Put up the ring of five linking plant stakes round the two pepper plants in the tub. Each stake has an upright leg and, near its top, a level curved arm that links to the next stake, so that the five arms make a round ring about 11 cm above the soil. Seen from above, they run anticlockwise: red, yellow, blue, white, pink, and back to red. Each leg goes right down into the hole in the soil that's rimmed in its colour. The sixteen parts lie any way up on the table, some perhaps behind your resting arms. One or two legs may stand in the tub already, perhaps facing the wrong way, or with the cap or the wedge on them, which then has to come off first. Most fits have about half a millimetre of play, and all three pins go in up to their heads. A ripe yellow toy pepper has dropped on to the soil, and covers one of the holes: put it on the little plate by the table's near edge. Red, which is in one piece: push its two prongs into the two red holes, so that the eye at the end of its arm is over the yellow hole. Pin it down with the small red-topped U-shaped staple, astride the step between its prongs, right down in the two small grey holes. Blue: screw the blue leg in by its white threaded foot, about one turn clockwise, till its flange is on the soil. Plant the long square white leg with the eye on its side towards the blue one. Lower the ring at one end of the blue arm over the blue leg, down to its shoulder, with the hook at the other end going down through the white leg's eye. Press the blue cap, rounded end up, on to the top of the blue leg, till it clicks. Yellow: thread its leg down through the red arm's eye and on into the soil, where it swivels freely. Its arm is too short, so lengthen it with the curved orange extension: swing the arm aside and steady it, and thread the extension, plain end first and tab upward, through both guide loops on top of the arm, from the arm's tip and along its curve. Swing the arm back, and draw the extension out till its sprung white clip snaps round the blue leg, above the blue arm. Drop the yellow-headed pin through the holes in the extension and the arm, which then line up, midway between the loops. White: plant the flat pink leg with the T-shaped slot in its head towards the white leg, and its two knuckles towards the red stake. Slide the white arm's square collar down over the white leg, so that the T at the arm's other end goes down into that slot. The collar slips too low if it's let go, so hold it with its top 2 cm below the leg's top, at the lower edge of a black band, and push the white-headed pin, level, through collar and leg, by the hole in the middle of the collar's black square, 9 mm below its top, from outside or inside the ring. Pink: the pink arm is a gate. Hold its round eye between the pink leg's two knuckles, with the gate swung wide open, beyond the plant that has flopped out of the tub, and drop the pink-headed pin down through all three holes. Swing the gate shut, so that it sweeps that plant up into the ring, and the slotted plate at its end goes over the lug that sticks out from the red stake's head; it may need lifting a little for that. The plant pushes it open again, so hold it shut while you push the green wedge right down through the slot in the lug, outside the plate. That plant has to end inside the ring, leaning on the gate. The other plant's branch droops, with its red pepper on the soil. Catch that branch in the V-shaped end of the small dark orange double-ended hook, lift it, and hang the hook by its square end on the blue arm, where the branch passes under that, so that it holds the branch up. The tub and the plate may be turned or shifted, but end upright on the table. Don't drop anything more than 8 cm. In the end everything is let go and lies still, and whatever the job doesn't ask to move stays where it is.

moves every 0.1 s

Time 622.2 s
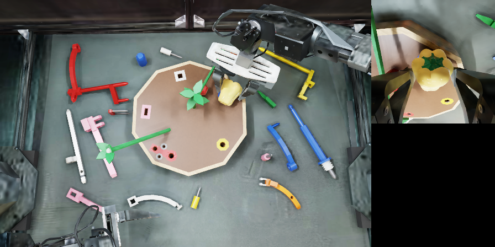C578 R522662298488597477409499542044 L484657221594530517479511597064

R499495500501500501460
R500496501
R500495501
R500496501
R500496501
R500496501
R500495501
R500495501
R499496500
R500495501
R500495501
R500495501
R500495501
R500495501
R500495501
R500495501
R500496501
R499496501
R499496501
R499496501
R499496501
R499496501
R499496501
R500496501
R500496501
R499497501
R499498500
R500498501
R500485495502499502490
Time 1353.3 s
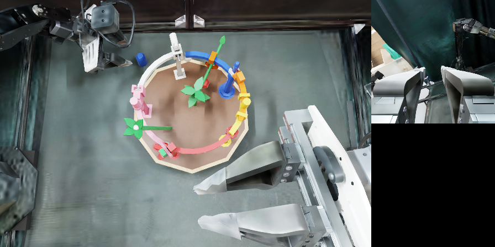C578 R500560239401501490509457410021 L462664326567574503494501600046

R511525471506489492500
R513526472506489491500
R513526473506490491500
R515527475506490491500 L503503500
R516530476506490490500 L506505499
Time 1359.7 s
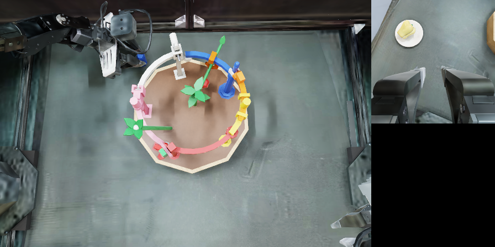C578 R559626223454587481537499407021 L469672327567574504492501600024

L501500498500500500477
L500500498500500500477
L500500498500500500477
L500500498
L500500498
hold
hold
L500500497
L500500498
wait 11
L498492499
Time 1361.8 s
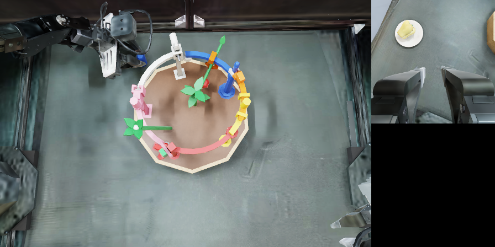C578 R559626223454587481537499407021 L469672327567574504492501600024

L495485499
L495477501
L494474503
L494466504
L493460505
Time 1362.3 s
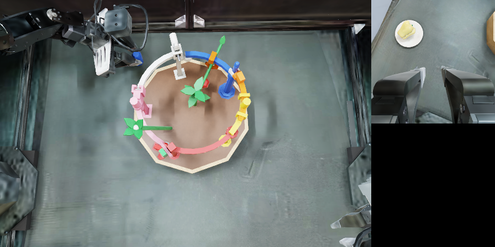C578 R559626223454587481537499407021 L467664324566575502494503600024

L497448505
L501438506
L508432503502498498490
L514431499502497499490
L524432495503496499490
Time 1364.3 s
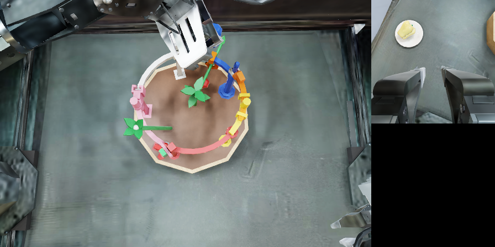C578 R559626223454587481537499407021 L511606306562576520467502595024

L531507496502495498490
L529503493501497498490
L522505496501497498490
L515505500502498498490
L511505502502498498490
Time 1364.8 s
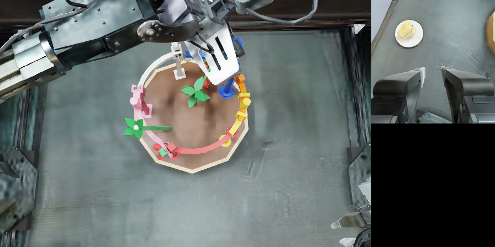C578 R559626223454587481537499407021 L519611303561576523463502593024

L510505502
L509506502
L508506502
L507505502
L507505501
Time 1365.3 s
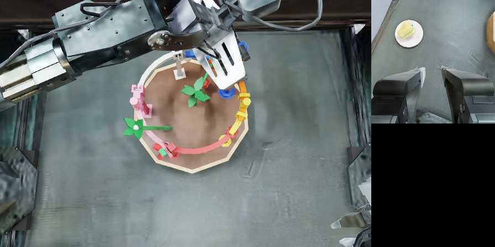C578 R559626223454587481537499407021 L522613302561576523463501593024

L506505502
L505502502
L504501502
L503499503
L503499503
L503499503
L503500503
L503498503
L503498503
L503499503
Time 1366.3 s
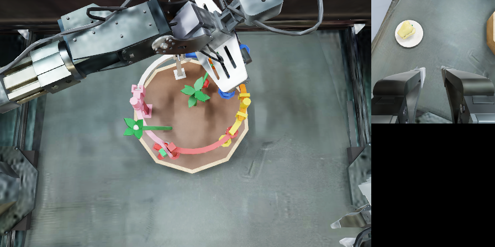C578 R559626223454587481537499407021 L523615302561575523463501593024

L502498504
L502497502
L501496503
L501495501
L501496502
L501497501
L501496500
L500497501
L500497502
L501496501
L500497501
L500497501
L500496501
L500496501
L500498501
L500497501
L500500501
L501502501
L500504501
L499506501
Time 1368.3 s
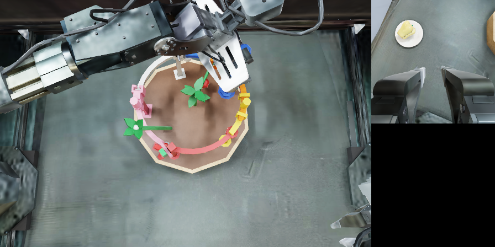C578 R559626223454587481537499407021 L524616302562575524463501593024

L499506501
L499507500
L499506500
L499505500
L499504500
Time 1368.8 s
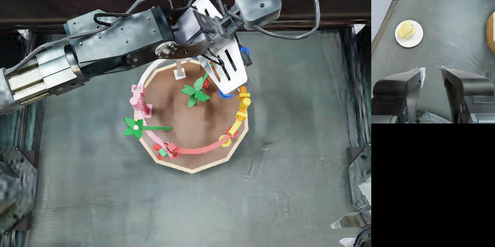C578 R559626223454587481537499407021 L524618302562575524463501593024

L499505500
L499506501
L499505500
L499504499
L498505500
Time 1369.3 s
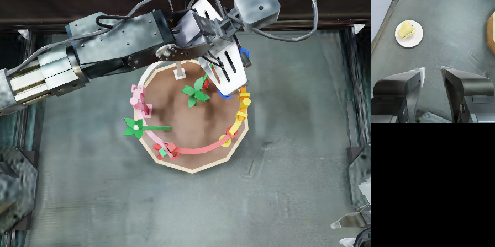C578 R559626223454587481537499407021 L524619303562574524463501593024

L500500500
L500500500
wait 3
L500500500
L499501500
L498500500
L497500500501499499490
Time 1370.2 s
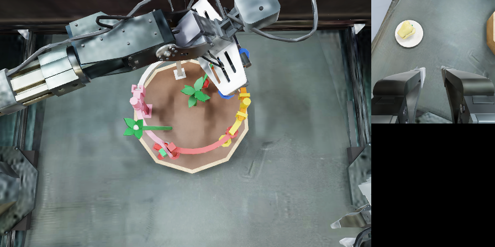C578 R559626223454587481537499407021 L524619303562575524462501593024

L497501501
L497502500
L497502500
L498505500
L497505499
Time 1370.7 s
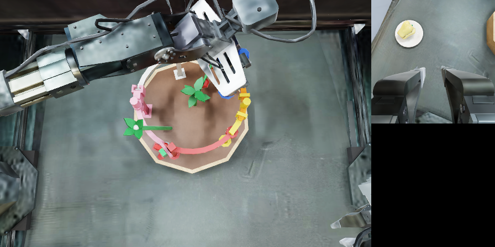C578 R559626223454587481537499407021 L524619303563574525462501592024

L500500500
L500500500500500500490
hold
hold
hold
L499500501
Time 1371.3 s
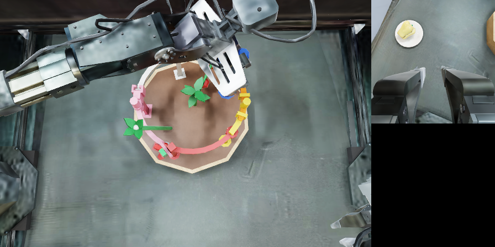C578 R559626223454587481537499407021 L524619303563574525462501592024

L499499500
L498499499
L498498499
L498497499500500501490
L497496499
L497497500
L499495499
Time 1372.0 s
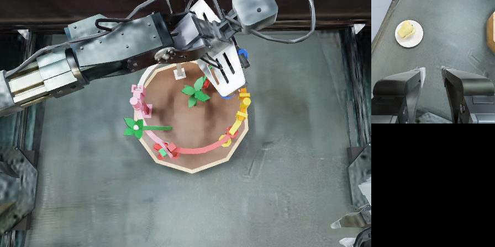C578 R559626223454587481537499407021 L523620303562575525462501592024

L500495500
L499495500
L500495499
L500494499
L500495499
L499495500
L500495499
L500495500
L500495500
L500494500
L500495499
L500494500
L500495500
L501494499
L500495500
L500495499
L500495500
L500496500
L500495499
L500495500
L500495499
L500495500
L500496499
L500496500
L500495499
L500496500
L500498499
L500499499
L500501499
L499503499
L498504499
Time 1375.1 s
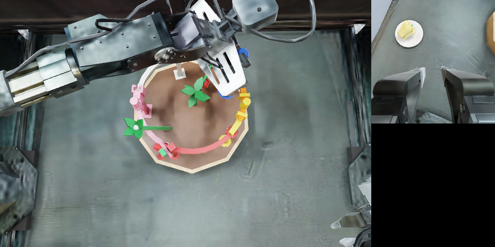C578 R559626223454587481537499407021 L523620303562574525461501592024

L498506499
L498507498
L498508499
L498510498
L498511499
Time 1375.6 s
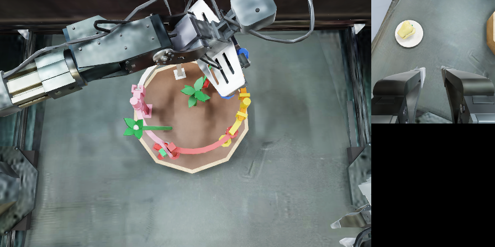C578 R559626223454587481537499407021 L523619303563573526461501592024

L498513499
L498514498
L497516498
L497518498498501503490
L497519499498501503490
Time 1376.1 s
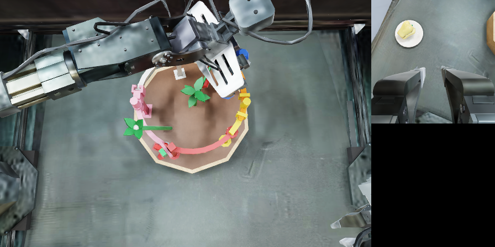C578 R559626223454587481537499407021 L523621303564573526462501592024

L497519499499500503490
L498516499
L498515499
L499514500
L498515499
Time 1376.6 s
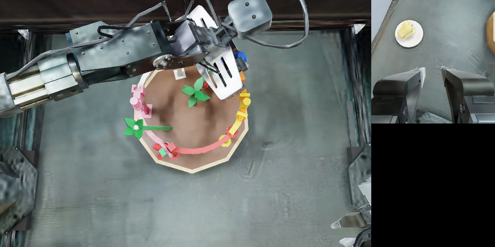C578 R559626223454587481537499407021 L523623303564573526462501592024

L498516499
L498517499
L498520499499500503490
L500500500500500500490
L500500500
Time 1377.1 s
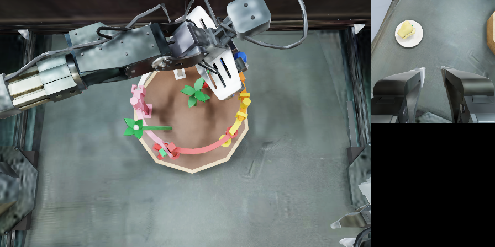C578 R559626223454587481537499407021 L523623303564572526462501592024

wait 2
L500502499499500502490
L499503500499500503490
L499503499498501504490
L500503499498501504490
L499504500498500503490
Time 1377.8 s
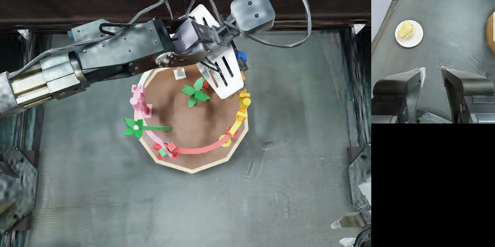C578 R559626223454587481537499407021 L523623302562575525462501592024

L500503499
L500504498
L499504499
L500503500
L499503500
L499504499
L500503499
L500503499
L500503499
L499504500
L499504500
L500504499
L500504499
L499503499
L499503500
L499503500
L499503499
L500503499
L500504499
L499503500
L499503500
L500504499
L500503499
L500503499
L500505500
L499507500
L499510500
L500510499
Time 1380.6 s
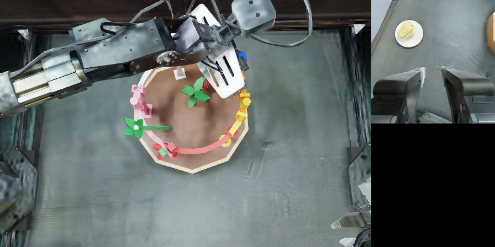C578 R559626223454587481537499407021 L523623303562575525462501592024

L498512498
L494514497
L491516496499501503490
L490517495499501503490
L491517496499500503490
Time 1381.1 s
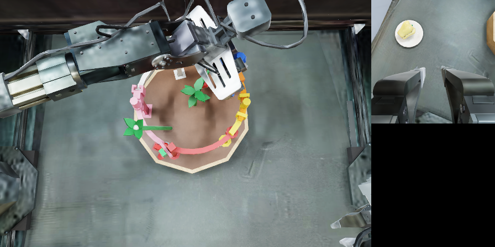C578 R559626223454587481537499407021 L523623302564573525462501592024

L492519496499500504490
L492522497498500505490
L492524497498500505490
L492526496498500505490
L491527496498500506490
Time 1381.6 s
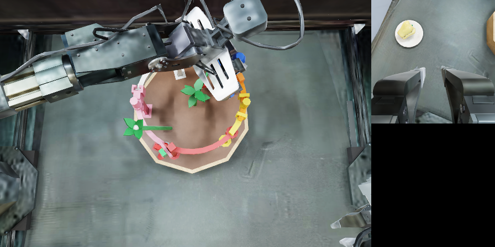C578 R559626223454587481537499407021 L522623302565571526462501592024

L491529496498500506490
L491531496498500507490
L491532496497500507490
L490534496497500507490
L490532495497501507490
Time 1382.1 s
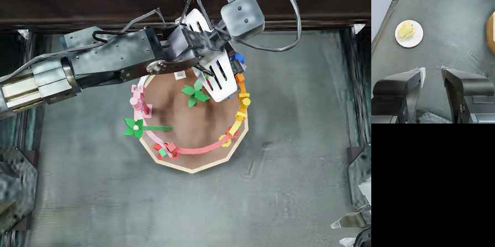C578 R559626223454587481537499407021 L522623302566570527462501592024

L490532496497500507490
L491531496497500508490
L491532496497500508490
L491530496497500508490
L491530496497500508490
L491530496497500508490
L491530496497500508490
L491529496497501508490
L491527497497500508490
L491526496497500508490
L500500500500500500490
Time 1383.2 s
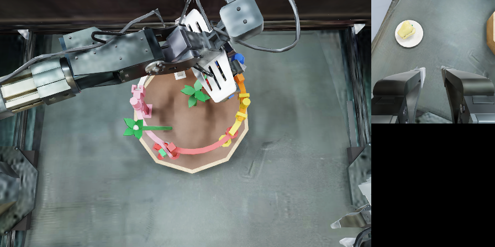C578 R559626223454587481537499407021 L522623302567570527462501592024

L500500500
L499504501
L499504499
L499503499
L499502499
L500501499
hold
L500500500
hold
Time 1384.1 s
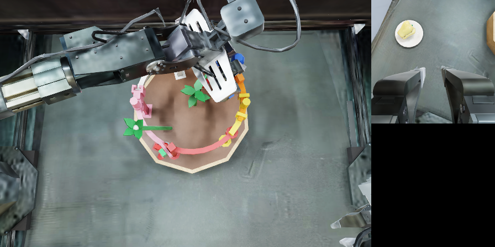C578 R559626223454587481537499407021 L522623302566570526462501592024

L500498500
L499498500
L500496500
L500496500
L500500500
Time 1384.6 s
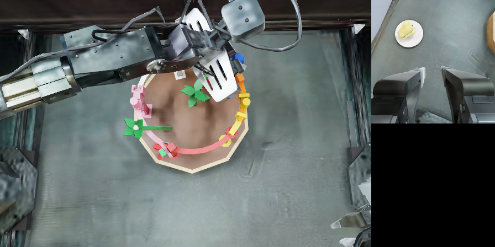C578 R559626223454587481537499407021 L522623302566571526462501592024

L500500500
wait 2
L500499500500500500515
L500500499500500500515
L500499500500500500513
hold
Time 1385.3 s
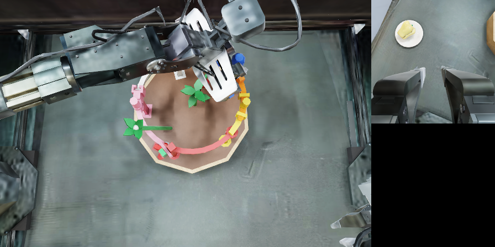C578 R559626223454587481537499407021 L522623302566571526462501592037

hold
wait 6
L496493499
L492488497
L489482496
L487475495
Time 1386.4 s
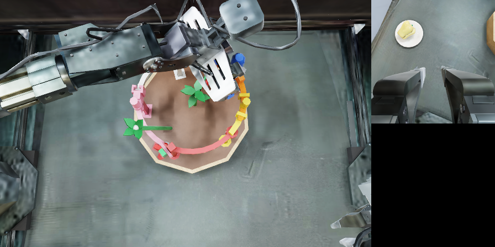C578 R559626223454587481537499407021 L521621301565571526462501592038

L486475495
L485477494
L483472495501500498500
L480466496502500497500
L475456495502499495500
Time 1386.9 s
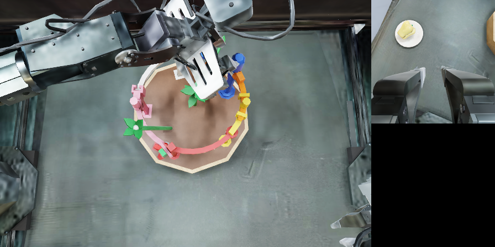C578 R559626223454587481537499407021 L515609299567569527462501592038

L469451496503498494500
L462450497503497494500
L458453498502497495500
L452459500502496496500
L447466501501495498500
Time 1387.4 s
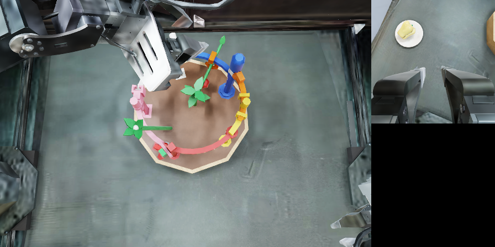C578 R559626223454587481537499407021 L499588297572562531459501591038

L448480501500495500500
L451492502500494501500
L456501503499494502500
L457507503499494503500
L457514503498494505500
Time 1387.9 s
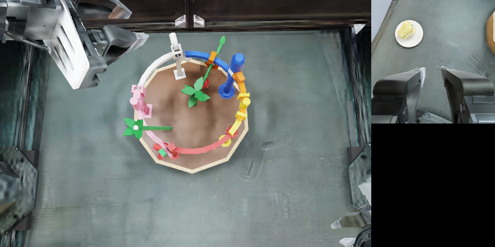C578 R559626223454587481537499407021 L480583297569562537452501588038

L458517504498494505500
L459521503497494506500
L460525503496494506500
L462527502496494507500
L463530501496493507500
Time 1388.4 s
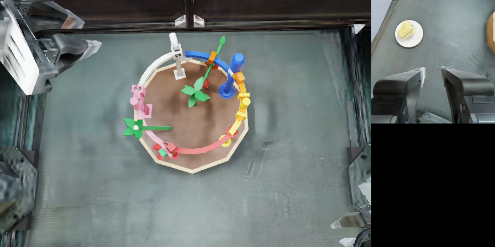C578 R559626223454587481537499407021 L463589297562567540445501584038

L463531500496493507500
L465532499496494507500
L465532499495494507500
L468532499495494507500
L472530498496495506500
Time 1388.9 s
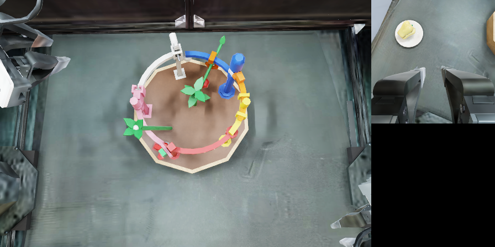C578 R559626223454587481537499407021 L448598295554573541438501579038

L478526498496496505500
L482523499496496505500
L485522499496497505500
L487521499497497504500
L489518500497497504500
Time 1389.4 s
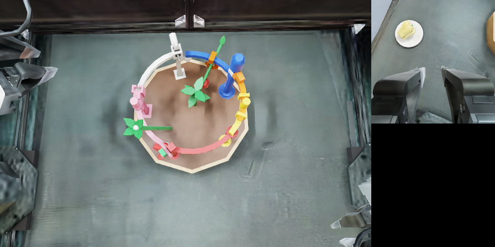C578 R559626223454587481537499407021 L442603294550576542435501576038

L491517500497498504500
L492516501497498504500
L492516501497498503500
L492516501498498504500
L493515501498498504500
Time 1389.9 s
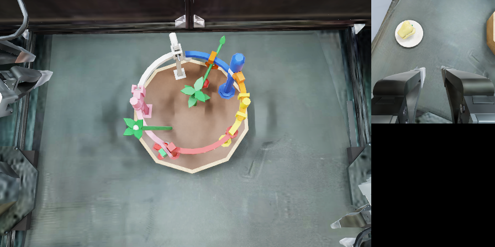C578 R559626223454587481537499407021 L439606293548577542434501575038

L496513501498499503500
L498512501498499503500
L499512501498499503500
L499511501498499503500
L499512501498500503500
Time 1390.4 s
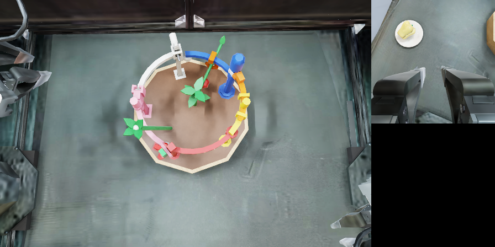C578 R559626223454587481537499407021 L438606293548577542433501574038

L499511501498500503500
L499511501498500502500
L499511501498500503500
L499511502498500503500
L499511501498500503500
L499510502498500503500
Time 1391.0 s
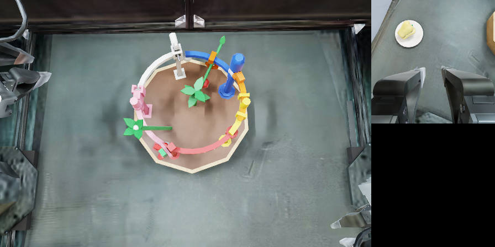C578 R559626223454587481537499407021 L438606293548577542433501574038

L500510501498500503500
L499511502498499503500
L500510502498499503500
L500510502
L500510502
L500510501
L500510501
L500510502
L500510502
L500510502
L500509502
L500510501
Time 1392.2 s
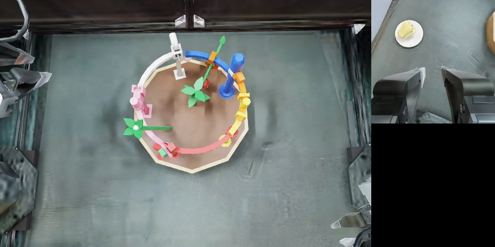C578 R559626223454587481537499407021 L438607293547578541433501574038

L500508501
L500508501
L500508501
L500508501
L500508501
L500507502
L500507501
L500507501
L500507501
L499506500
L499505500
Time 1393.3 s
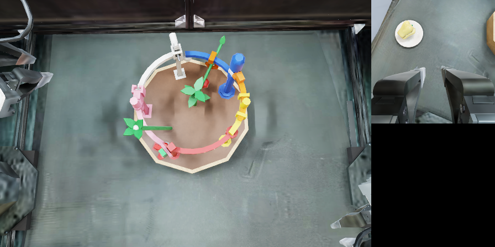C578 R559626223454587481537499407021 L438607293547578541433501574038

L499505501
L499506500
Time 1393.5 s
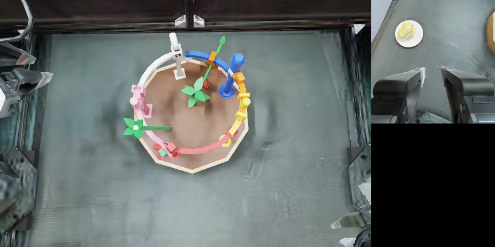C578 R559626223454587481537499407021 L438607293547578541433501574038

done
